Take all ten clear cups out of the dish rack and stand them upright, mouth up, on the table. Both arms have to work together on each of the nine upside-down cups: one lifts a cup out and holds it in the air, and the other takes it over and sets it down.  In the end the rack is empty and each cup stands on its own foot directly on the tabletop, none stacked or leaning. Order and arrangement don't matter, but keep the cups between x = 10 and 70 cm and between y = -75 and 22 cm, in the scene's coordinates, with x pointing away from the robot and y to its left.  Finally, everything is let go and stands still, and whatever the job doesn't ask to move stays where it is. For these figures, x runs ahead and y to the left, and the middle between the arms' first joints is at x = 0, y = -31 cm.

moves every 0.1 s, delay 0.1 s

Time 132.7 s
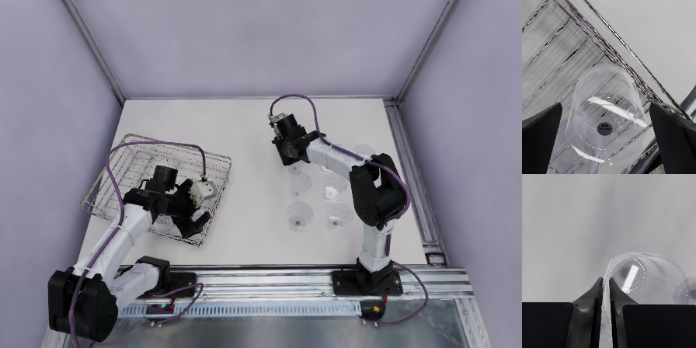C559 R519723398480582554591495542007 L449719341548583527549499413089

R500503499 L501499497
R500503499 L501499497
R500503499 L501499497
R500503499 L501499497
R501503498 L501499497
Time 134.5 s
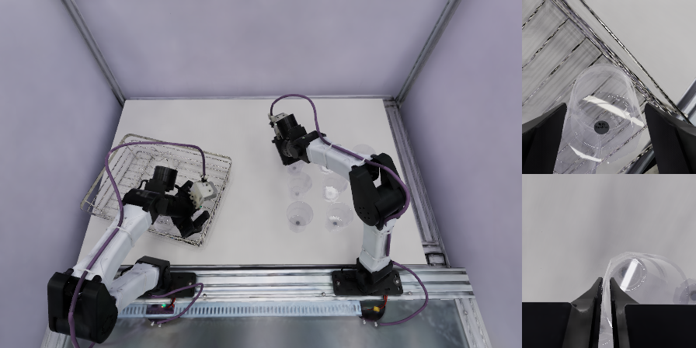C559 R519723399479582554591495542018 L449719340549583526549498413076

R500478500504500502500 L500500501500500500460
R499452501510500505500 L500497502501499500460
R499430502515500508500 L500495504502499500460
R500414500518500511500 L499480511508498499490
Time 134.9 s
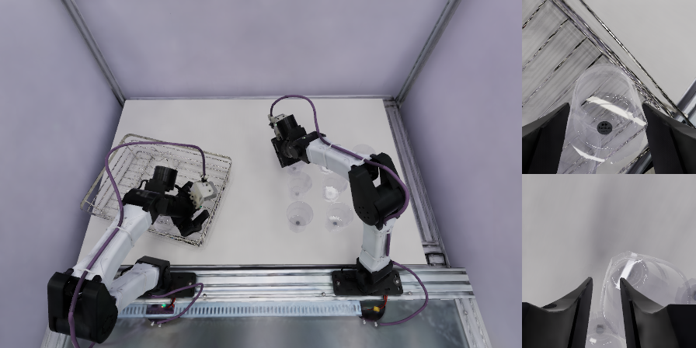C559 R519722398479581554591496542030 L449719340549583526549498413073

R501410499519500511500 L499466518514497498490
R501431498514502511500 L499441525524497496490
R500454498509503511500 L501419531533497494490
R497471501504506515500 L501405526537498493490
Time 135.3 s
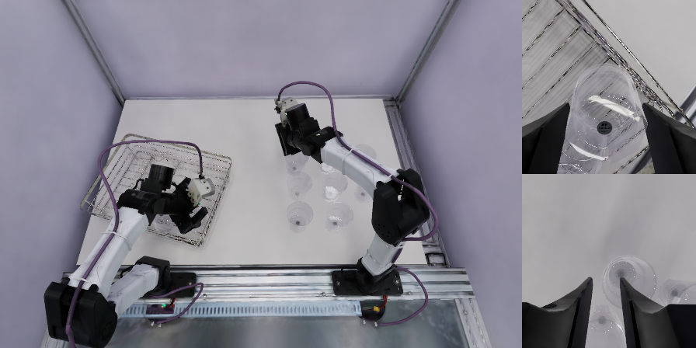C559 R519699399471568567591499541030 L449709345551577539550510414073

R494475503503508520500 L500401519537498493490
R491470505503511527514 L501409511532497491490
R488462507504512532514 L502417507528496489490
R486455508504513535511 L510428511519492480490
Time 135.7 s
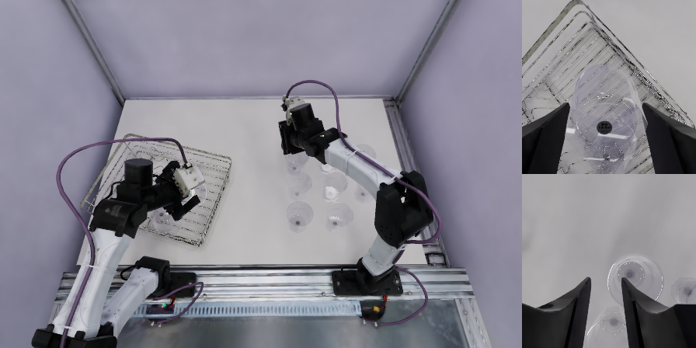C559 R519700399467567567593512534038 L450685348555558560553532421073

R485451509504512536500 L518433518511489470490
R485450508503511537500 L529434532502487458490
R486450506503510537500 L537430542497487450490
R488449504502509537500 L545431551490490445490
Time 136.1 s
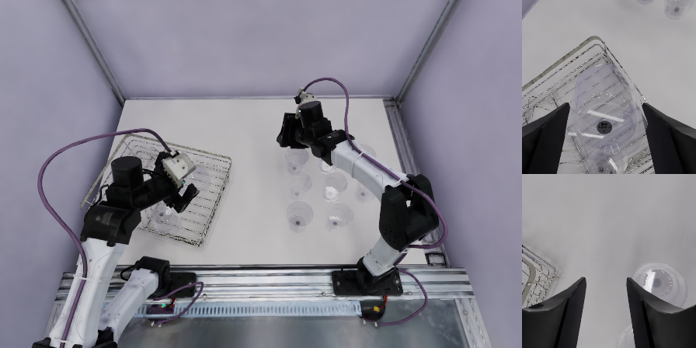C559 R516695401459557571590539521044 L454673352560543568567519428073

R488447503502508536500 L548433555485492442490
R489445502502507536500 L549433554482495442490
R490444501502506536500 L549432551481497442490
R493444499502505536500 L548432546480500443490
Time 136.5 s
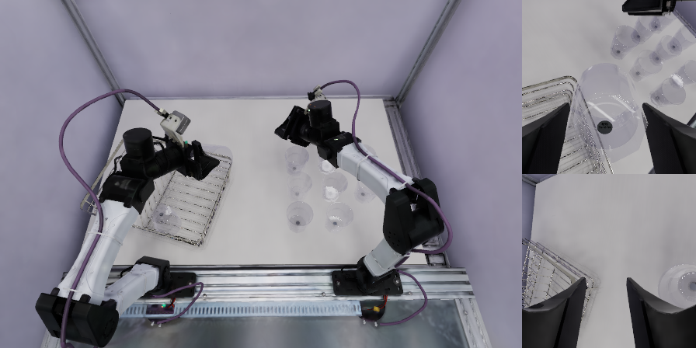C559 R514687402450545574573568509044 L467668371569529566572460443073

R494443498501504535500 L547430541480502443490
R496441497501503535500 L545433536478506445490
R496440495502502535500 L542437533477508447490
R498441493501501534500 L537448530476510452490
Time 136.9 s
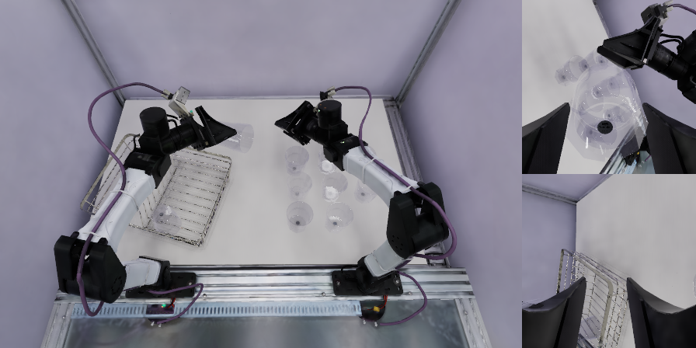C559 R514680403444535575554584501044 L478663383577516562547420462073

R499441491501500533500 L534457528476510456490
R500441490501499532500 L529477528479509466490
R501442488501498531500 L526493529482507474490
R501447487502497527500 L521500524489505484490
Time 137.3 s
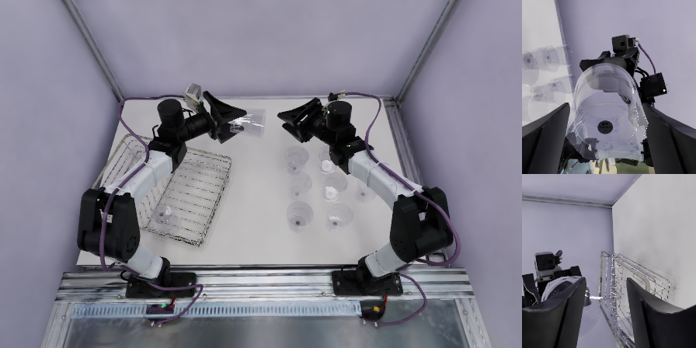C559 R514672402438523575529596495044 L487665395584507554513401493073

R501451487503497523500 L517502520494503490490
R501458489504497516500 L513489512502501493490
R501464490505498511500 L510478507507500494490
R501469492506499507500 L508470503510500495490
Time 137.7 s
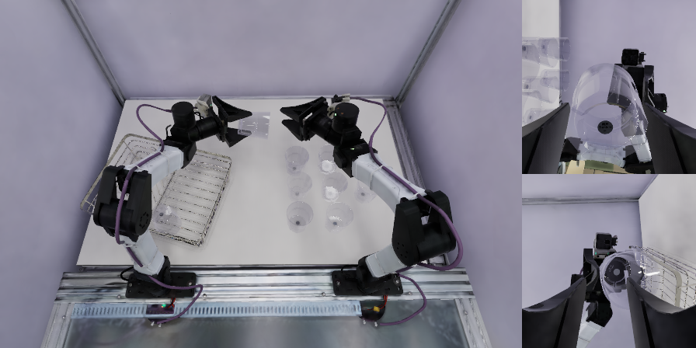C559 R515666400434514574510599491044 L491676401586511550505401512073

R500472493507499505500 L506468502511500496490
R501474493507499504500 L506469502511500496490
R501475493507499503500 L506471502511500496490
R501478494506499503500 L506472502510500496490
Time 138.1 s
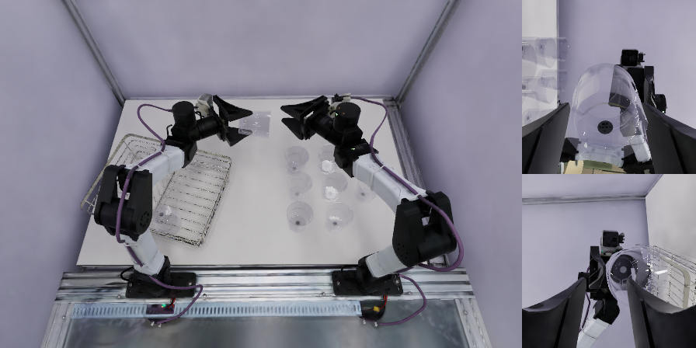C559 R515663400433510573507599492044 L491675401586510550505401511073

R501484496505500502500 L505472502510499496490
R500493499 L505475502509499497490
L503482501507499498490
R500504502 L500489501504499499490
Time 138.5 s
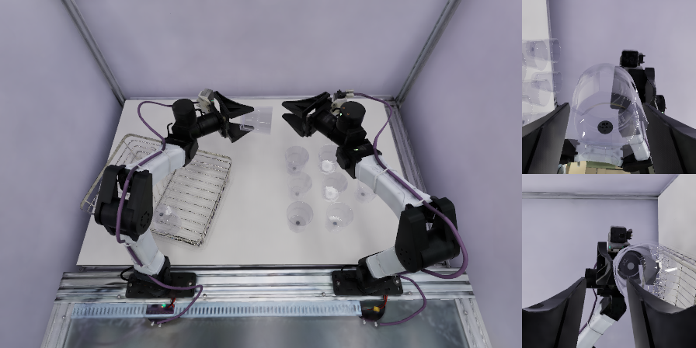C559 R515657398432505574505600498044 L493669401587504549502400504073

R500504502 L499495501
R500504502 L498497501
R500504502 L498498501
R500504501 L498499501
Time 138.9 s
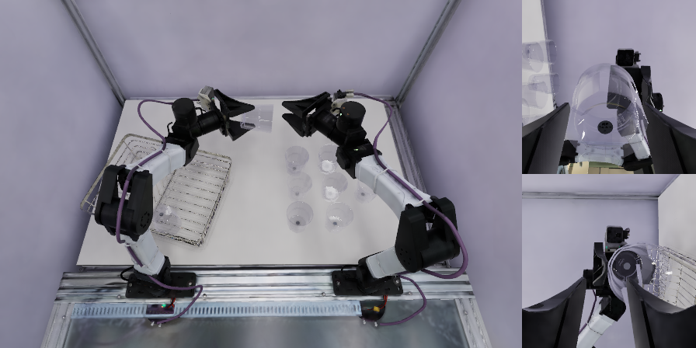C559 R515657398432505574505600498044 L493668401587503550502400503073

R499504501
R499504501
R499504501
R499504501
R498504500 L501499498
R496504499499499499500 L504499496
R490506497498497499500 L513499490500503500490
R485507494498496499500 L521499484500506500490
R482506492498495499500 L525499480500508500490
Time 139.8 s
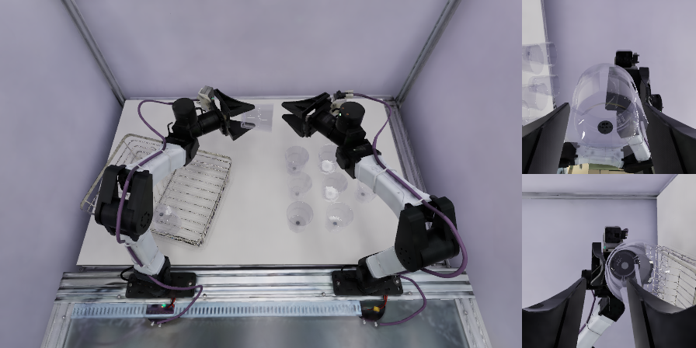C559 R514659398432506573505600497044 L494668401587503550502400503073

R482505491498495499500 L525499480500508500490
R488503494499497499500 L516499486500505500490
R493502497 L508499492500503500490
R496501498499499499460 L503499495
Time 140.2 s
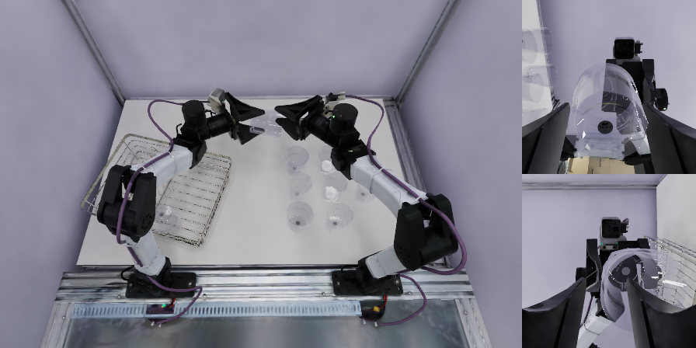C559 R510660396429507570506600496044 L501668396590503544502400503073

R498501499499499500460 L502499496
R498501499499499500469 L502499496
R498501499499499499495 L502499496501501500460
R498501499500499499495 L502499496500501500460
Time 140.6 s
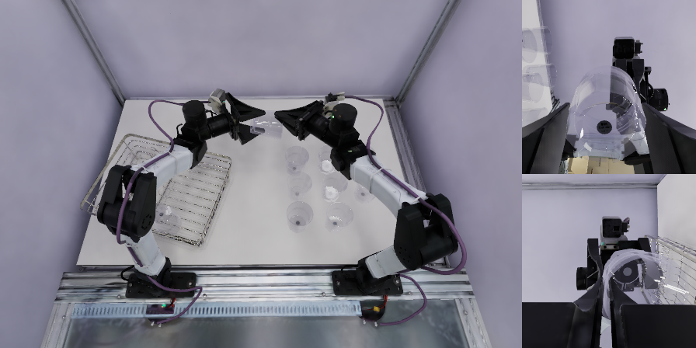C559 R510660396429507570505600495007 L501668396590503544502400503071

R498501499500499499495 L502499496500501500460
R498501499 L502499497
R498501499 L502499497
L501499497
L501499497
R499501500 L501499498500501500520
L500500498500501500520
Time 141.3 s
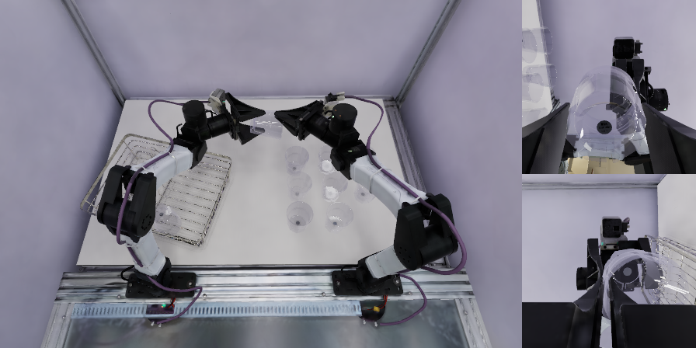C559 R510660396429507570505600495007 L500668396590503544502400503071

R507502505500502499495 L492500505500498500519
R516497511501505500495 L483502512500496500500
R528497518501508500495 L471502521500492500500
R537497524501511500495 L460502527500489500500
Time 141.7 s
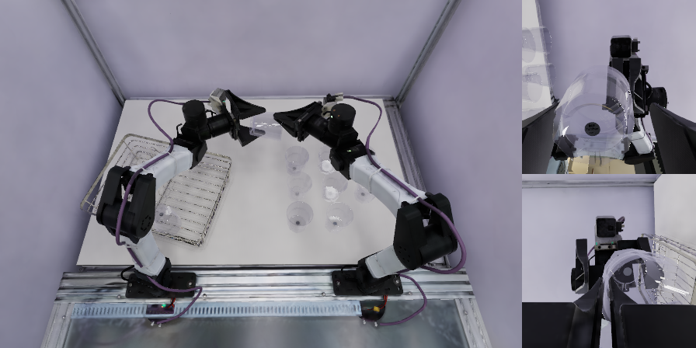C559 R510661396429509569507600494007 L500667396590503544502400502090

R539503531502513494495 L456500526502488501500
R533508534503513489495 L459498520503488503500
R526518540505511478495 L460494504508486509500
R523521545508510470495 L459496493512484516500
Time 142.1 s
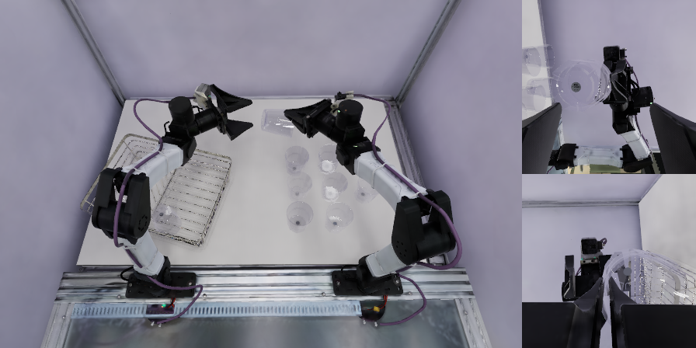C559 R518668405437518575517598491007 L490662400585500553502400497090

R527525548509509462495 L448505481515478525500
R533532548509508457495 L437516478516474533500
R539537544507505452495 L430534473513471539500
R543541540505502450495 L428547470511471544500
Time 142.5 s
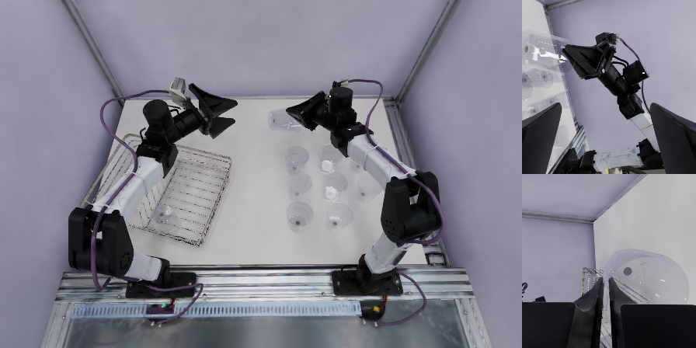C559 R521679416448534578548587494007 L478652390575499566520405477090

R548541535503499448495 L426564466506471548500
R551541529501496447495 L425575463502472551500
R554539523499492447495 L424586458498474554500
R556538519496490447495 L423592454495476555500
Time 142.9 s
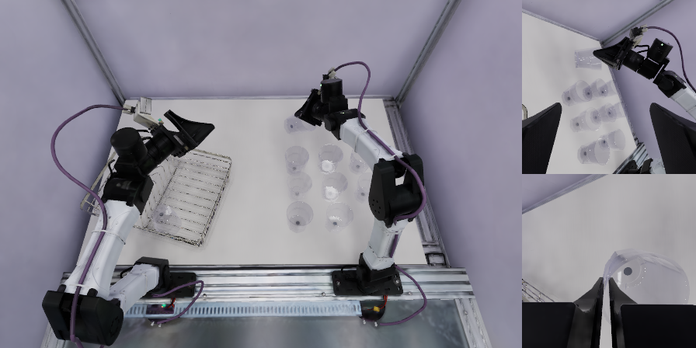C559 R531697426468559574588548499007 L457655371550508586564430469090

R554539514493488452495 L424599450491478557500
R552541511491488456495 L425603447487480558500
R544538506491491467495 L431602449482483555500
R536533504492494476495 L436601452478485552500
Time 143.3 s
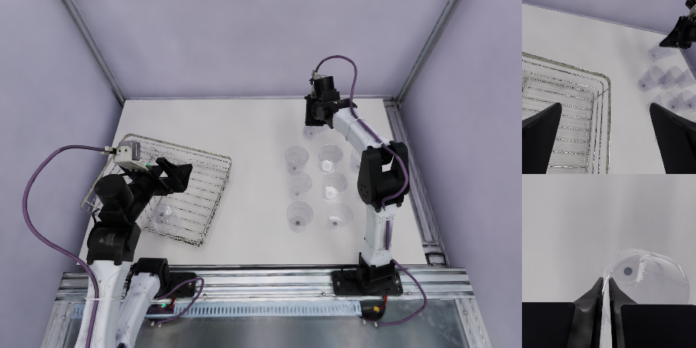C559 R542713429486576564599508512007 L439671353524519595594470482090

R527518504496498485495 L448594465473489542500
R520503507500501492495 L459584476470492533500
R516491510504503497495 L471571489469495521500
R514486512505505499495 L480561496471496513500
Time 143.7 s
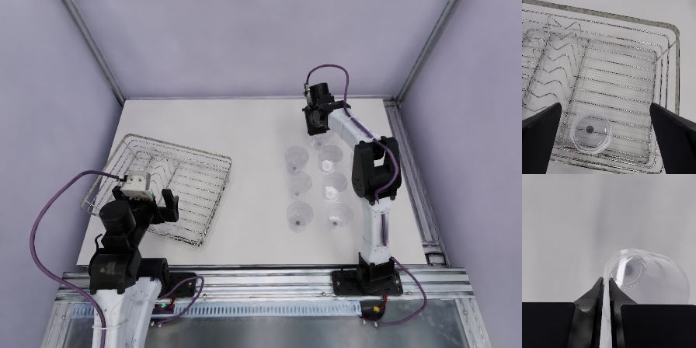C559 R545721427492583556598497519007 L428689344507537592600500492090

R513485512506505500495 L486550499475497508500
R513485512506506500495 L489543499479498505500
R513487511505506500495 L491534498484498504500
R513487511505506500495 L492529498487498503500
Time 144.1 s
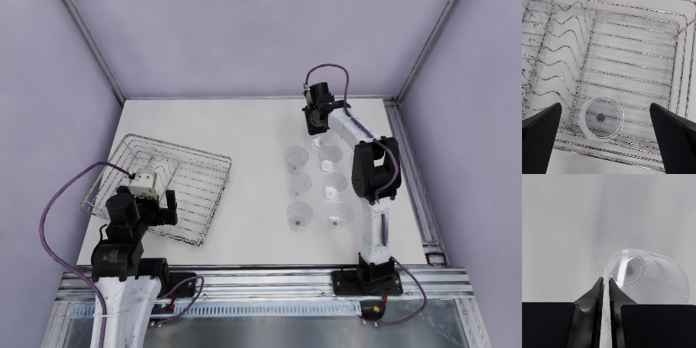C559 R546721427493582556598496519007 L426695345504548587600504493090

R511487510505505501495 L493528497487498502500
R507489508504504501495 L494528497487498502500
R502492505503503501495 L494528497487498502500
R497492504503502502495 L494528498487498502500
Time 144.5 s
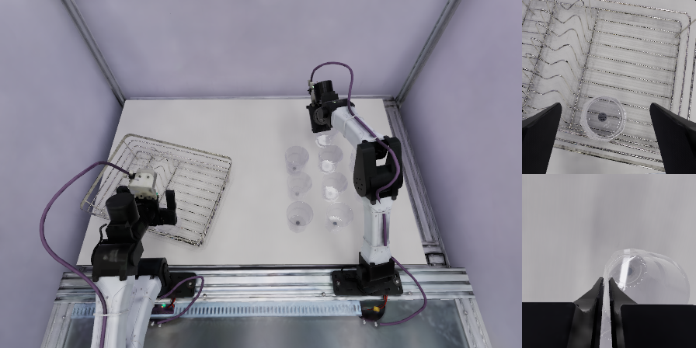C559 R550720429496582558599494515007 L426695345504549587600504493090

R496493503503501502495 L494525498489498502500
R496494502 L495517497492498502500
R496495501 L497506498497499501500
R497496500
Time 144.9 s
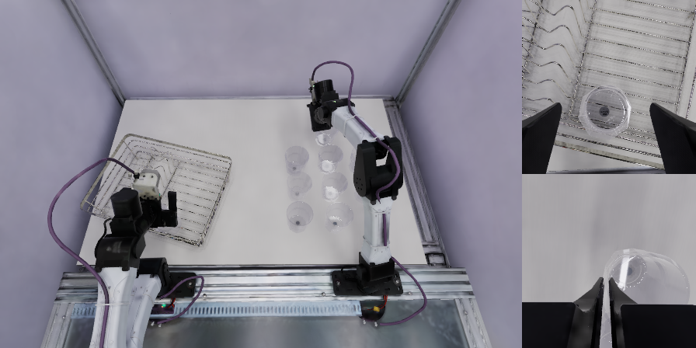C559 R549719430496580559599495514006 L425702344502558581600505494090

R498497499 L500498501
R499497499 L500498501
R499497498 L501498501
R499498498 L501498501
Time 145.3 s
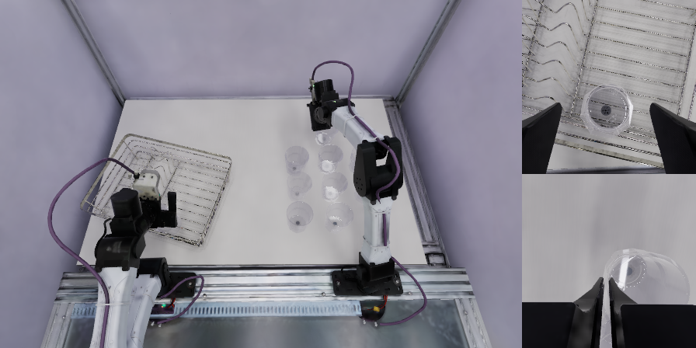C559 R549719430496580560599495513006 L424702344501559581600506494090

R500498498 L501498501
R500499498 L501498501
R500501498 L501498501
R500504498 L501498501
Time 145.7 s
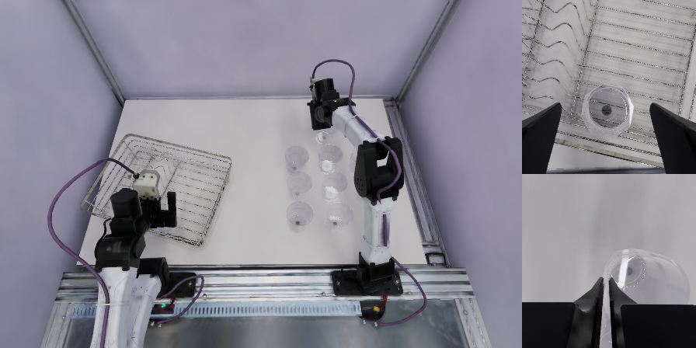C559 R549717430495579561599495513006 L424702344501559581600506494090

R500505498 L501498501
R500505498 L501498501
R500504498 L500498501
R499503499
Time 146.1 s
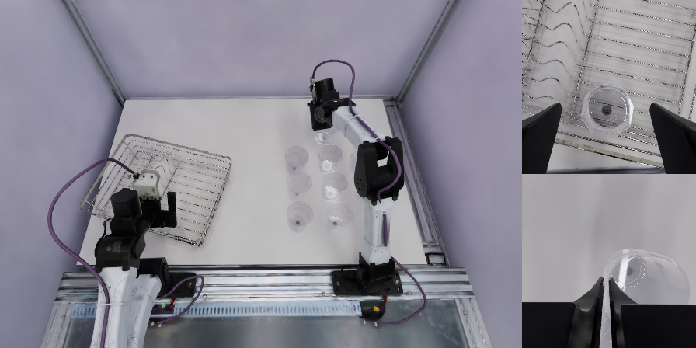C559 R549718430496580560599495513006 L424702344501559581600506494090

R499502500
hold
L501498501
R499503500 L501501501499500500500
R499504500 L501504502497500500500
R499509499498499499495 L500518502489500499500
R500515499497499499495 L500530503481500499500
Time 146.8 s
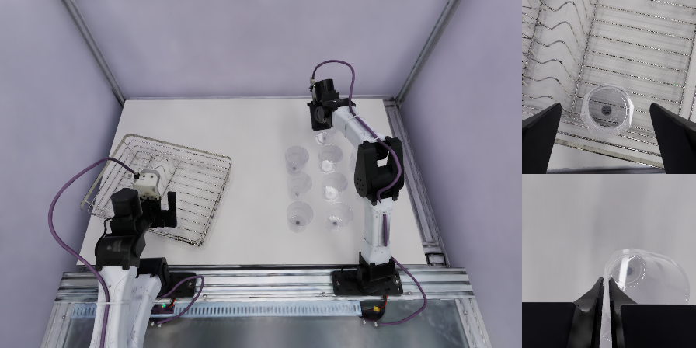C559 R549718430496580560599495513006 L424704344501561579600505494090

R500518499496500499495 L500538502476500498500
R500522498495500499495 L501541499474501498500
R500522498495500499495 L501529498482501498500
R500522498495500499495 L501516499490500499500
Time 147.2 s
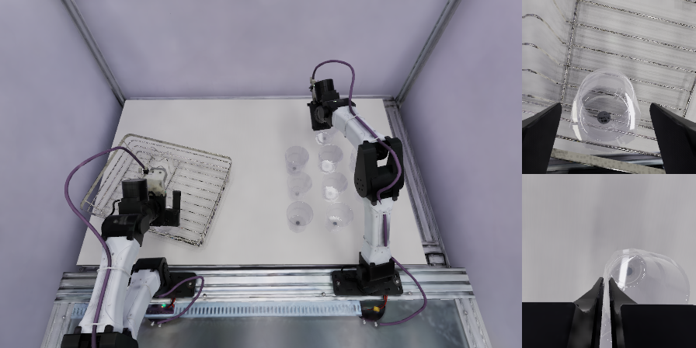C559 R549718430496580560599495513006 L424716344502580560600502493090

R500521499495500499495 L501504500
R500520498496499499495
R500517499496499499495 L501498500
R499509499 L501498500
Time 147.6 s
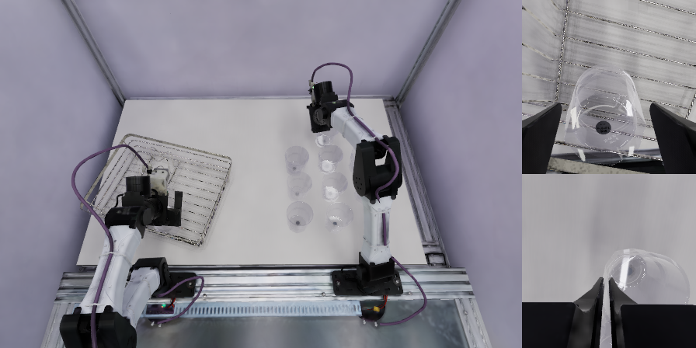C559 R549723430496582557599495514006 L424719344503584555600501493090

L501498499
hold
hold
hold
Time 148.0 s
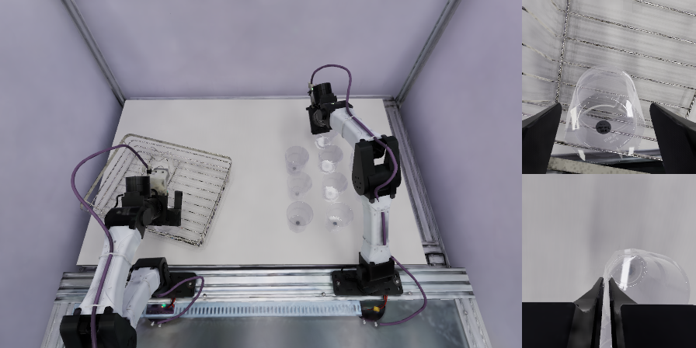C559 R549723429496582557599495514006 L424718344503583556600501493090

hold
hold
hold
hold
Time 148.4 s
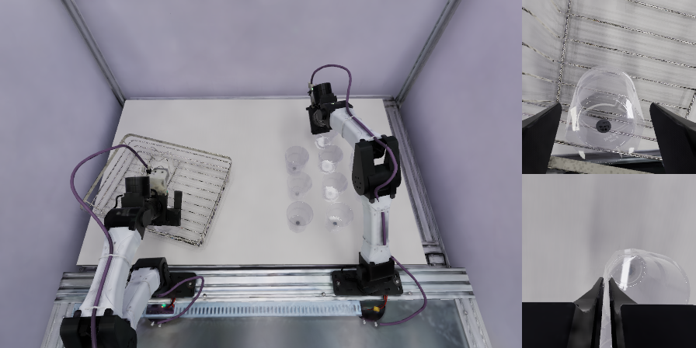C559 R549723429496582557599495514006 L424718344503583556600501493090

R500499500500500500525 L500501499499500500460
R500498500500500500525 L500501499499500500460
R500488501502500500522 L500501499499500500460
R500478501505500501500 L500500499500500500460
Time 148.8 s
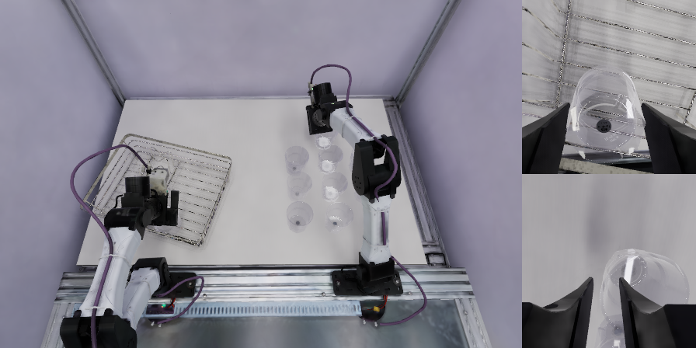C559 R549723430496582557599495514030 L424718344503583556600501493071

R500456501509500502500 L501498500501501500460
R500435500513500503500 L501495502502501500460
R501418499517500504500 L504481507507503500490
R501409497519501505500 L507467513512504500490
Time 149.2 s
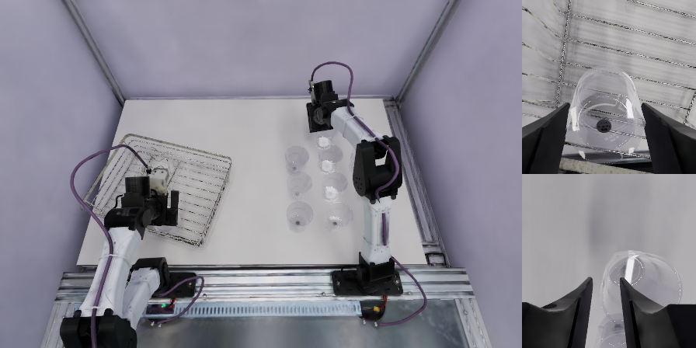C559 R549715430495578562599496514030 L424718344503583556600501493071

R498425495516502507500 L507441518522504501490
R495448494512503508500 L506422522529504501490
R487467494509505515500 L503410517534502501490
R480476494508507521500 L501407511534501501490
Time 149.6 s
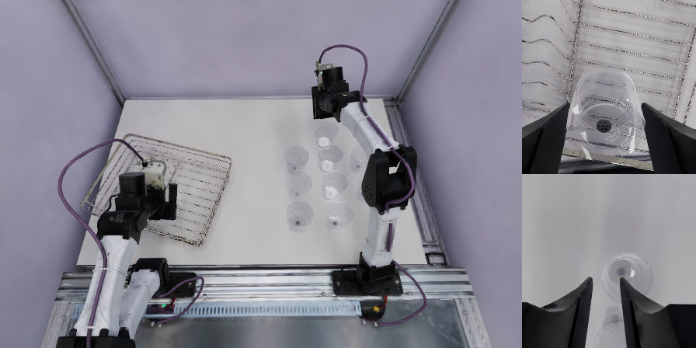C559 R548697430492569572599498513030 L426703348504570571599504490072

R474475491508509529514 L504414506532500497490
R470467491510510534514 L507421505529500494490
R467459491511510537510 L519426514527502482490
R466454491511509539500 L530425525528503471490
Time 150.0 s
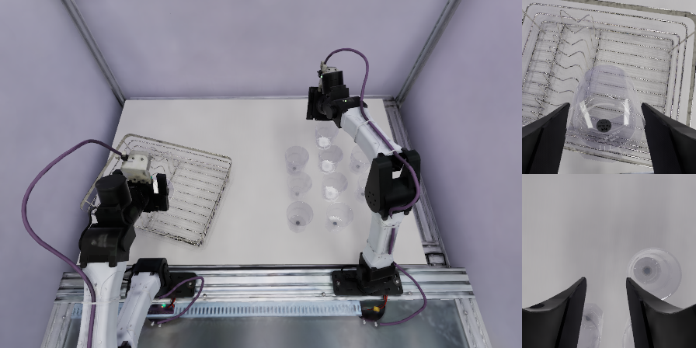C559 R542696427483565574598519506043 L426679349505546589600504492072

R466452489510508540500 L547420541526509457490
R467453487508507540500 L559416553523514448490
R469454484507505540500 L570418563515520442490
R470453482506504540500 L575420565510525440490
